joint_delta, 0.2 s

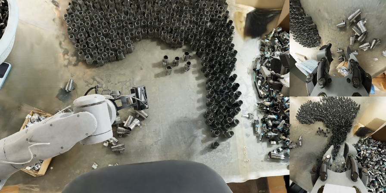R joints 69 -64 -122 -112 30 -24 -43, 472 -390 244, 80 34 -50, 39 -92 0, 31. L joints 25 -56 -22 -114 46 -14 -88, 415 77 143, 40 -10 -91, -91 -13 -39, 41. Camera 181 -8 935, 31 -2 -95, -6 -100 0

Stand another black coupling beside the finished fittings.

L441456575540488494500499
